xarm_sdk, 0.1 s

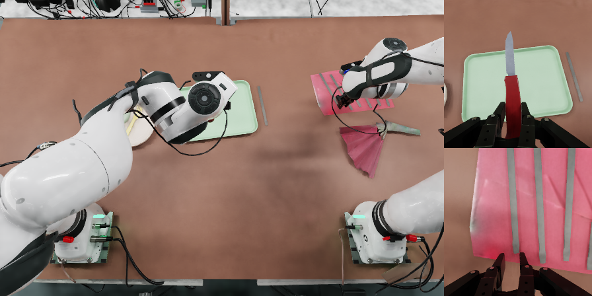R 474 -492 44, -1 2 -100, 32 -95 -2, 25. L 362 58 225, 46 1 -89, 1 -100 -1, 27. Camera -97 12 1028, 36 1 -93, 0 -100 -1
right.set_servo_cartesian([473.8, -491.6, 43.5, -178.9, 0.0, 18.6])
right.set_gripper_position(233)
left.set_servo_cartesian([362.3, 57.8, 224.8, -179.6, -27.2, 0.1])
left.set_gripper_position(255)

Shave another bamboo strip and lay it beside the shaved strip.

right.set_servo_cartesian([488.2, -491.8, 22.4, -178.9, 0.0, 18.4])
right.set_gripper_position(232)
left.set_servo_cartesian([362.2, 57.7, 225.0, -179.6, -27.2, 0.1])
left.set_gripper_position(0)
